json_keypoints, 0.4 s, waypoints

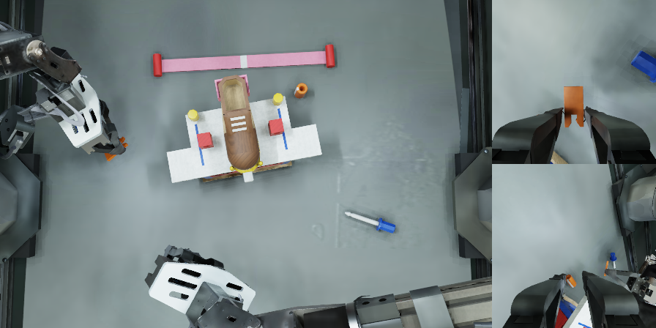R -69 100 138, 27 54 -80, 40 69 60, 18. L 107 223 55, -46 -19 -87, 73 46 -50, 20. Camera 24 -4 714, 7 0 -100, 0 -100 -1
{"right": {"points": [-101.6, 35.7, 233.4, -76.8, 86.8, 126.0, -61.5, 113.4, 149.1]}, "left": {"points": [162.2, 246.2, 159.1, 121.6, 232.3, 45.2, 91.9, 213.5, 65.3]}}

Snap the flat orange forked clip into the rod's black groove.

{"right": {"points": [-91.6, 51.8, 204.7, -67.0, 102.9, 97.3, -52.1, 129.2, 119.8]}, "left": {"points": [110.0, 278.2, 125.4, 45.4, 221.5, 41.2, 41.5, 208.1, 55.5]}}
